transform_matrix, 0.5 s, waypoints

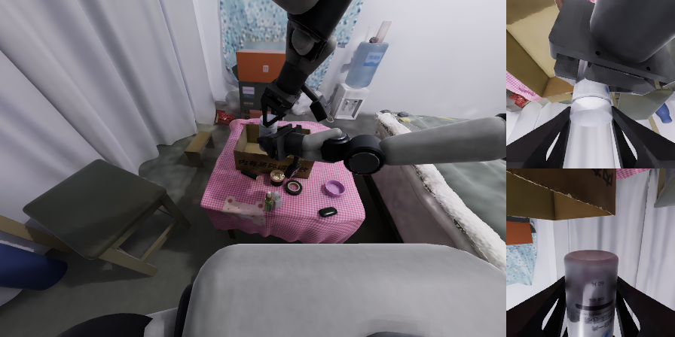R 453 22 199, 71 66 -26, -68 73 0, 50. L 446 13 263, 19 32 -93, -88 48 -1, 47. Base. Camera 65 59 461, 70 1 -72, 0 -100 -1
right matrix: -0.189 -0.683 0.705 0.453 -0.181 0.730 0.659 0.022 -0.965 -0.003 -0.262 0.199; gripper: 0.050
left matrix: -0.439 -0.879 0.185 0.446 -0.819 0.477 0.320 0.013 -0.370 -0.011 -0.929 0.263; gripper: 0.047
base: 0.000 0.000 0.000

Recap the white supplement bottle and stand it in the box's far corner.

right matrix: -0.184 -0.685 0.705 0.453 -0.172 0.729 0.663 0.022 -0.968 0.000 -0.252 0.201; gripper: 0.009
left matrix: -0.639 -0.721 0.267 0.446 -0.672 0.692 0.263 0.015 -0.374 -0.011 -0.927 0.261; gripper: 0.002
base: -0.001 0.000 0.000
